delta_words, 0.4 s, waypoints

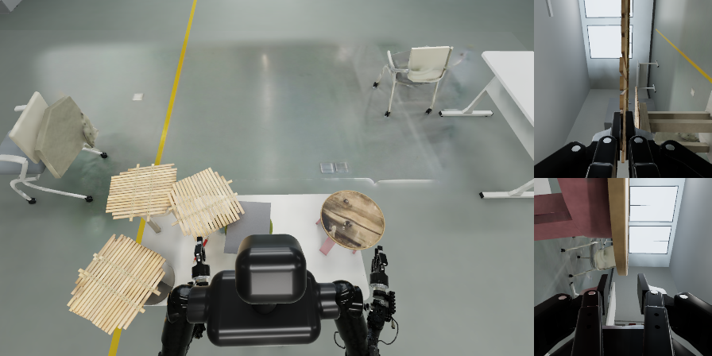R 524 1180 347, 23 5 97, 1 -100 5, 31. L -279 1142 378, -16 -4 99, -1 100 4, 7. Camera 1431, 1 85 52, 100 -2 0

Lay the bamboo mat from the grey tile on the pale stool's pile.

R right 0 open 1 L left 135 up 4 away 68 ccw 19 tipright 1 close 7
